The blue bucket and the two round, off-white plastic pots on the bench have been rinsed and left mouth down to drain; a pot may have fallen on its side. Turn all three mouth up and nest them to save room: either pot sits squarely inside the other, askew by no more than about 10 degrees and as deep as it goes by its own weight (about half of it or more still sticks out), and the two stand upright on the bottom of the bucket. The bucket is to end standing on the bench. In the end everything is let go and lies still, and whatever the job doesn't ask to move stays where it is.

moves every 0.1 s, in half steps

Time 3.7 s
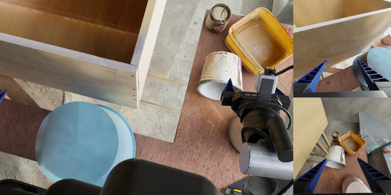C577 R568722312507558582600500492104e553718207 L405693306549557566580500440104e377653195

R498518494496494507500 L501512496492498494500
R497534489492488515500 L503522489484496488500
R500546458486484523485e565488460 L504538480473492481500
R494548433482478530485e580482440 L505548475467490474500
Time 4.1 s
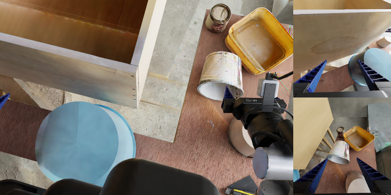C577 R565729307488562577599515503095e560717203 L406698303553560560582484444104e376651197

R489540407478476532460 L508556471460488472500
R476528392477476534464 L507558469457486469500
R476524399477474536460e550474443 L509558468457488469500
R483528407476474538460e558468451 L507560469457486469500
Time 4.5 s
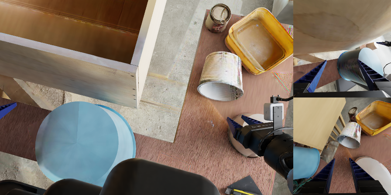C577 R559734286457566561589542518041e570713192 L408709297562563547579451462104e373649203

R489534401475474537460 L510558470457486469500
R490534390478474538468 L510556470457488469500
R493538406479476535483e539468463 L510554470457488469500
R496544424481478533500e546466480 L510554470457486469500
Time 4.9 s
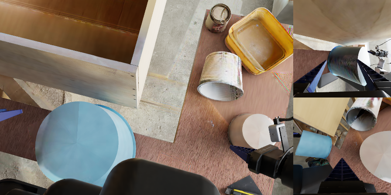C577 R556741267430558541570566527000e578707185 L411721290572560534567427488104e370651211

R500542450484482524500 L512554469456486471500
R503534470486488517500 L512554469456488471500
R503514491494494508500e530480503 L512554469458488471500
R501504498e530474489 L510554472458486471500
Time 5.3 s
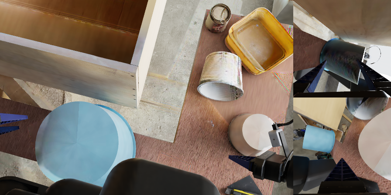C577 R556745262421553532561574527000e583704186 L414731284582552524549415519104e369657219

R501504496 L512552471455486470500
R499504496 L513550473455486470500
L512546476461488474500
Re521480492 L510542478466490477500
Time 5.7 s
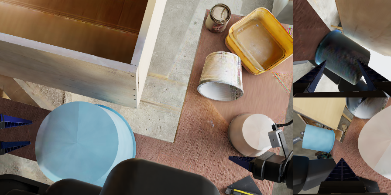C577 R556746262421553532561574527000e585702185 L416741278590541517529417548104e370668225

Re524476491 L507532483473492481500
R501504496 L507524489479492485500
L503512497489496493500
hold
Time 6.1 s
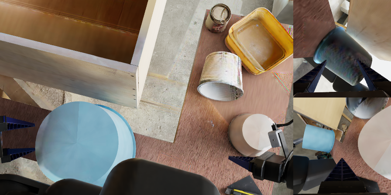C577 R556746261421553532561574527000e588699184 L417745276592535516520422559104e372675227

hold
hold
hold
L522500498
L544500495
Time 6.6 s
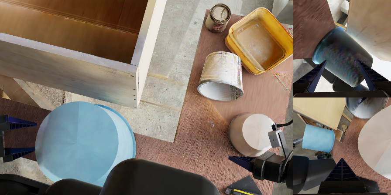C577 R556746261421553532561574527000e588699184 L419745276592536516520421559104e372675227

L543498491
L531498491
L525500493
L529500491499502498500
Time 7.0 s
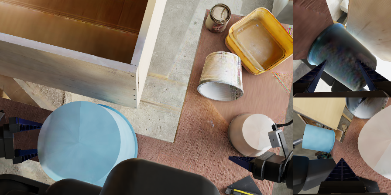C577 R556746261421553532561574527000e588699184 L426745275592535516520421558104e371674224

L536498487
L543500485499504496500
L555498481497506497500
L561500482497506497500
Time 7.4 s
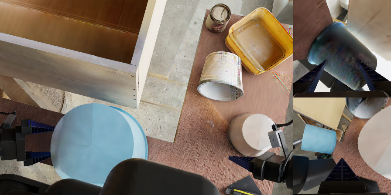C577 R556746261421553532561574527000e588699184 L436745273593534513520422559104e372675223

L565498479498504494500
L564500477498504494500
L564498477498502494500
L563498479498502494500
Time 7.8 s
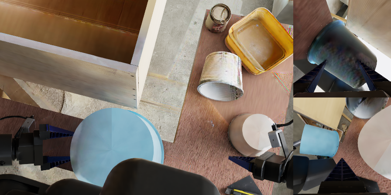C577 R556746261421553532561574527000e588699184 L448745269595531511518421559104e373677220

L565498479
L566498482499502496500
L566496482498502494500
L566496484498502494500
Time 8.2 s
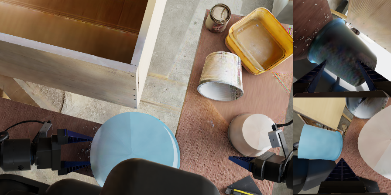C577 R556746261421553532561574527000e588699184 L461745265595528510517422560104e375680219

L567496486498500494500
L567496488
L562496490510502493500
L558496491522504491500
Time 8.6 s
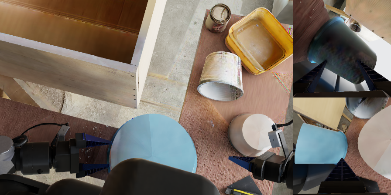C577 R556746261421553532561574527000e588699184 L472745263596525511515420558104e377685218

L548498494539506492500
L543498496552508493500
L535498498563510494500
L530498502569510494500
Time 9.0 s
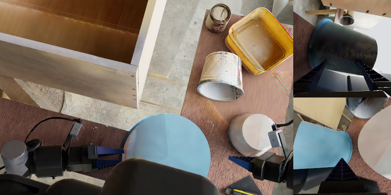C577 R556746261421553532561574527000e588699184 L481745262598516512513404524104e384693213

L524500503568508496500
L522500504564506498500
L518500503550506500500
L513498502539504499500
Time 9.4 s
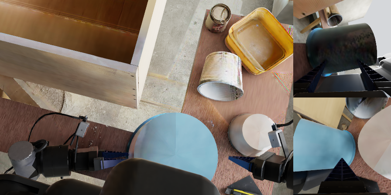C577 R556746261421553532561574527000e588699184 L486745262599508511511404475104e392699210

L505498503521502500500
hold
Le507504496
Le507504496
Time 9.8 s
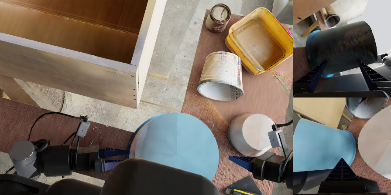C577 R556746261421553532561574527000e588699184 L487745262599508511511405469104e393700209

hold
hold
hold
R488500502
R478500502 L501500502
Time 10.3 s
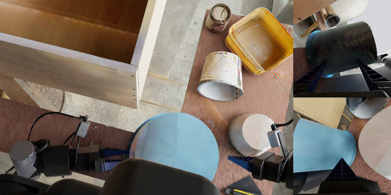C577 R555746261422553532561574526000e587699183 L487745262599508511511405469104e394701209

R465500502 L504500501
R459500502 L509502502
R466498500 L513500500e520512490
R479498500 L515500500e522514489
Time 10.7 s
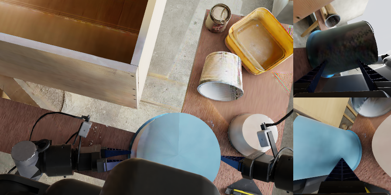C577 R549746262422554532562574526000e585701182 L488745262599508511511405469104e395702208

R484500501 L507498502
R477498499 L506498500
R476498497 L506498500
R478498496 L506498498
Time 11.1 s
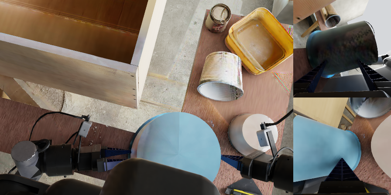C577 R549746262423555533563573526000e585701181 L488745262599508511511405469104e396702207

R478498496500498506500 L506498498
R478498496500498506500 L506498498
R479498494500496506500e502498499 L508498498
R479498494499496504500e502498499 L508498498
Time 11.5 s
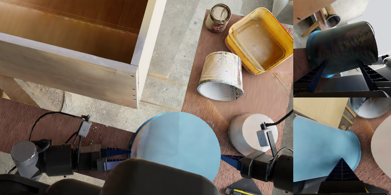C577 R549746263423555533563573526000e585700181 L488745262599508511511405469104e396702207

R479498494497496505500 L508498498
R479496494499496504500 L508498498
R479498494499496504500 L508498498
R479498494499496504500 L508498498
R479496494499496504500 L508498498
R479496494499496504500 L508498498
R479498494499496504500 L508498498
R479492494499496504500 L508492498
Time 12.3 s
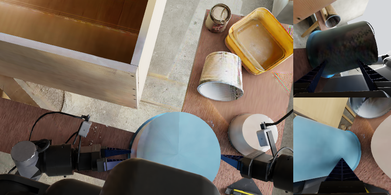C577 R549746263423555533563573525000e586700181 L488745262599508511511405469104e396702207

R479484494499496504500 L508486498
R477476494500496506500 L508478498
R480470496502496506500 L508474498
R482468497502496506500 L511474501497502497500
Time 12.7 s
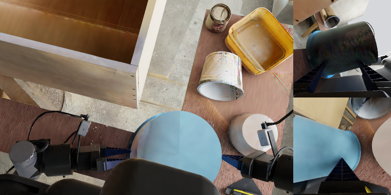C577 R549744263424555533564573525000e586699181 L488742263599509512512405470104e395701207

R484470501500496506500 L513476502493502498500
R487466506500496506500 L517470507489500497500
R491460511502494506500 L520464511484500496500e495500510
R494454514502494506500 L522458512479502498500
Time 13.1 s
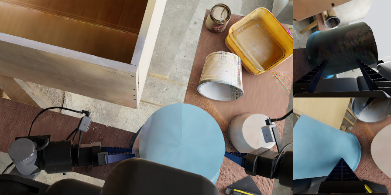C577 R551739265423555533563573524000e589698183 L489737265599510512512402482104e392699208

R494450516502496506500 L524452516477502499500
R497448518502496506500 L525450515474502497500
R497448518501496504500 L525450513472502496500
R496450516501496504500 L524450512470502497500
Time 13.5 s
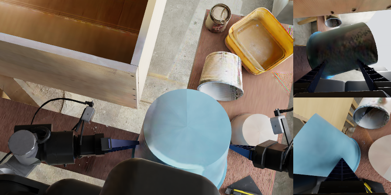C577 R553732268423555533563574524000e592696187 L492731269599513511513401501104e388698214

R496454514504494505500 L522452510468502497500
R493458512502494506500e522480516 L521456506468502497500
R493462511501496504500e520478513 L520458504467502495500
R489472505 L515464502467502495500
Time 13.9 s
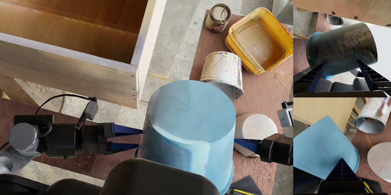C577 R556724272423555533563573525000e597692190 L494724272598516508513405528104e383695222

R488474502501496504500 L513468500468502497500
R487478500499496504500 L512472498468502497500
R485484498499496504500 L511476497467502495500
R484488496502496506500 L509482495465500496500
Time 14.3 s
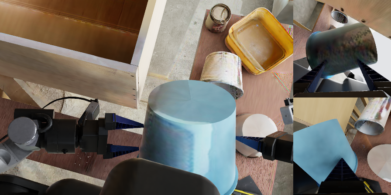C577 R556722273423555533563573525000e598691191 L495721273598517504513413548104e381692228

R484492494502496506500e505492496 L508484498466500498500
R484496494499496504500e505492496 L508490500466500498500
R483502493499496504500 L508494500466500498500
R481504493499496504500 L506500500466500498500
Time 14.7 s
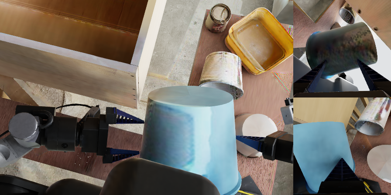C577 R556722273423555534563573525000e598690191 L495721273598518500513428569104e379691232

R481508493499496504500 L506502500466500498500
R482512495499496504500 L506506500466498498500
R482516495499496504500 L506508500466498498500
R481518493499494504500 L505510503464500498500
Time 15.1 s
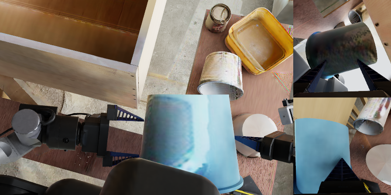C577 R556725274424555534564573525000e598691191 L495724272598519497513448584104e380691235

R481518493499494504500 L505512503466500498500
R482516495500496506500 L506512505466500498500
R484516494499496504500 L507512504464498498500
R484512496 L507508504466498500500
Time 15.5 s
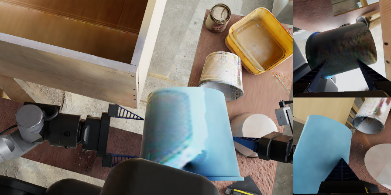C577 R556729274423555533563573525000e597692191 L495729273598518492513471595104e381692239

R484508496 L506504505466498500500
R482500497500496506500 L506494505466500498500
R482494495 L506490505466500498500
R484486494 L506484505466500500500
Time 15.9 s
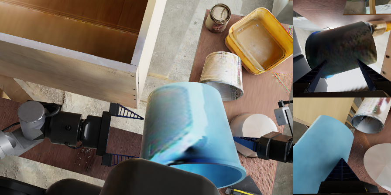C577 R556731274423555533563574525000e596693192 L495729273598516488513496599104e382692242

R482480495 L506482505465500500500
R484478496 L506478505466500500500
R482476497 L505480503466500500500
R484478494 L505482503466500500500e502500508
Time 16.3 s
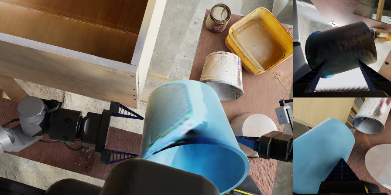C577 R556728274423555533563574525000e597692192 L495727273598514484513525596104e381690246

R484480494 L505484503466500500500e502502508
R484484496 L505484503466498500500
R484486496 L505488503466500500500
R482490495 L504494501466500500500
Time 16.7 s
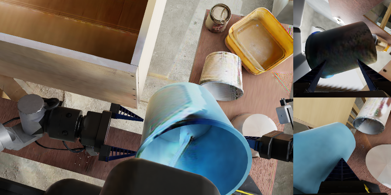C577 R556727274423555533563574525000e597692192 L495725273598510481512548587104e381690248

R481492493 L504498499466500500500
R479498492 L501502496466500500500
R478502490 L498506494466500500500
R475510485 L497512490464500498500
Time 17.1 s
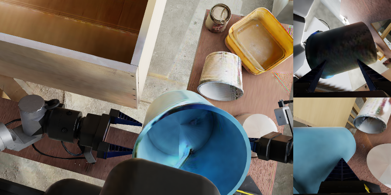C577 R555728273423554532562574525000e597692191 L494726272598507479511566574104e382690249

R474514483 L497516489464500498500
R471520479 L493520485465500500500
R470522478 L491522484466500500500
R467526474 L490528480466500500500
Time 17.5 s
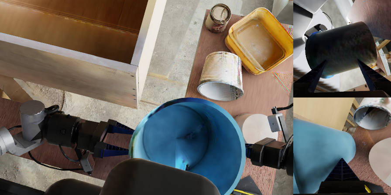C577 R552734269423554532563574525000e594694187 L491732269598501478511584553104e383692248

R467528472 L489532476464500498500
R467526474 L489530476468500499500
R470524478 L492526479475500499500
R474516483 L496518487481500499500
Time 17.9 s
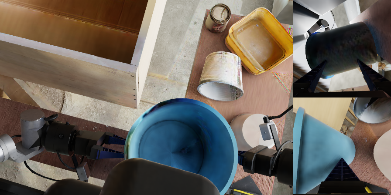C577 R549740265423554532562574525000e591696183 L488738265597498478510593535104e385695246

R477510486 L499512490485500498500
R481506491 L501510496493500498500e512518486
R484506494 L502510499e512518486
R489504497 L501506504
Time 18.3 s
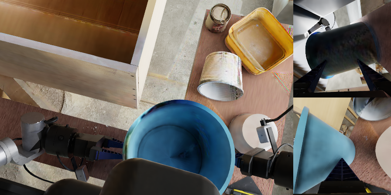C577 R548742264422554532562574526000e590697182 L487741264597496478511595531104e386697244

R493504498 L499504502
R503502497 L490502501
R514500498 L480500502
R529500500 L470500503
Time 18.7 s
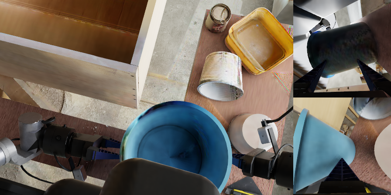C577 R550743263421553531560575526000e590697183 L484741264597495478512594531104e386697244

R538498501 L465500502
R523498501 L478502502
R507498502 L492502502
hold
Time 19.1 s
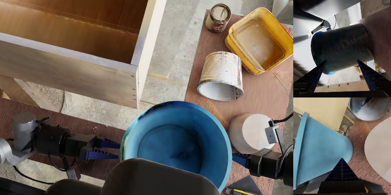C577 R553743263421553531561575526000e592695183 L481741264597496478511595531104e385696244

hold
R509486495502500491500
R519472492503498482500
R537454491506498471517
R550442491506498463517
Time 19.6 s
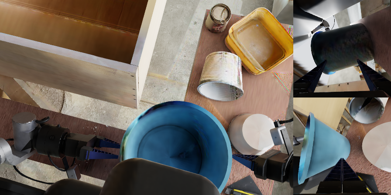C577 R559736262430564532571565528009e595690181 L481741264597496478511594531104e385696244

R561438503507496452540
R567440513509492447540
R569464521509492445540
R570490523508494443540
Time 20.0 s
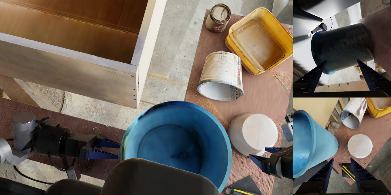C577 R573728264457584533589532533065e602678181 L481741264597496478511594531104e385696244

R560516526507494448540e514482519
R552532526505494453531e508494521
R536540516502496466515
R526540509503496476505
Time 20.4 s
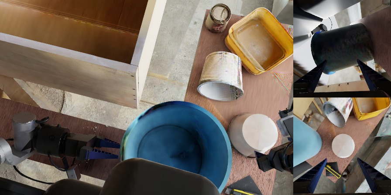C577 R584734269484592536593502536103e604676184 L481741264597496478511594531104e385696244

R511524503501498489500
R498508499
hold
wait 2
R497508503
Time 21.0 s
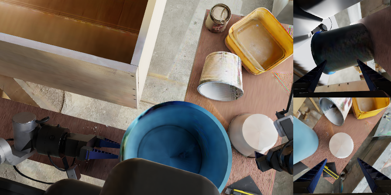C577 R585736269486592536593500537103e604676184 L481741264597496478511594531104e385696244

R497518505
R496530507
R494538508
R491540511
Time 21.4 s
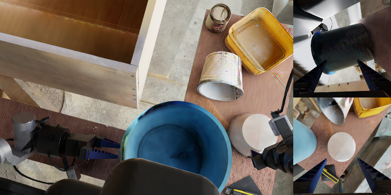C577 R584743270486592536593500537103e603680185 L481741264597496478511594531104e385696244

R489540514
R491528517
R491518519
R496506514
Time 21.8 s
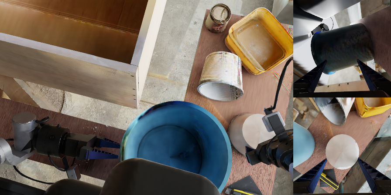C577 R582748274486592536593500537103e602683188 L481741264597496478511594531104e385696244

R497502505
R500500500500500500460
R502500499500500500460
R502500499500500500460
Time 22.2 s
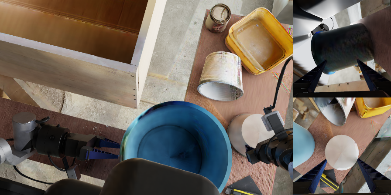C577 R582748274486592536593500537099e602683189 L481741264597496478511594531104e385696244

R500500500500500500460
R500500500500500500460
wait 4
R500486500 L488484510
R500474500 L476468518
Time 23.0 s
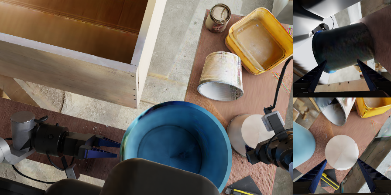C577 R581746274485592535593501537099e602683189 L479739265597496478511594531104e384694244

R503450503 L471442529498504501490
R504436505502500501490 L474422533498506501490
R502410522507504515490 L487402539501504502475
R500392535508506527490 L500392542499504504480e471444507
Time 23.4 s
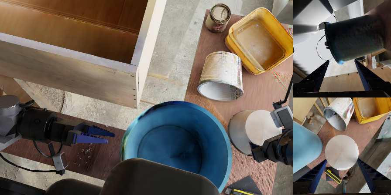C577 R580732276478590537593508536099e605678190 L475723273597497476510595528081e377683248

R504380543511506530490 L513390538499506502469e479454506
R499380538512506532490 L520392538501504502479
R493378531512506534490 L550406521501504502478
R487376527513504536490 L578420502501506502488
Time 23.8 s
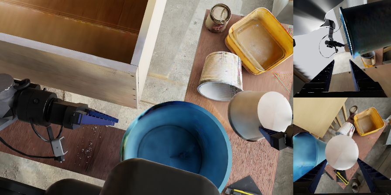C577 R578707282458579544589529534099e607674195 L482703279597499474509596527049e375676252

R476382518513502542490 L588434486499506502493e513514521
R463386509512502547490 L585448483e517524522
R444412494511500551490 L566458489
R430436483509496552490 L547470488500504500500
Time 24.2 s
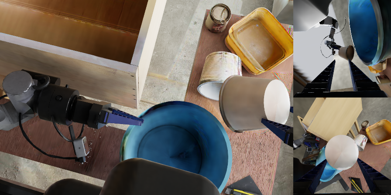C577 R568687282433556549574555538099e606678196 L497693278596499472508596525045e377678256

R424464469508494554490e468560470 L525486493
R422476463512492553490e455572461 L509494495
R429492459509490552490
R437498458509490552490
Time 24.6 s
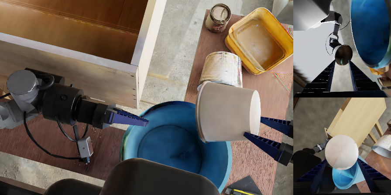C577 R552682274415523547546575547099e596692190 L499692277596499471508596525045e378678258

R444506458506490555490 Le502512493
R446510458504488555490 Le502512493
R446502460504490549490
R446494458503492545490
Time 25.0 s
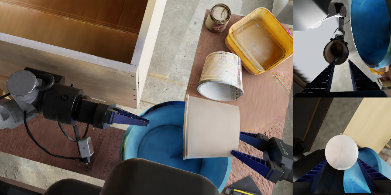C577 R542683267409492541516584552099e582705186 L499692277596500471508596525045e379679257

R456490463502494535490
R469490472501496525490e463512474
R483492486502498512490e487500483
R494498495
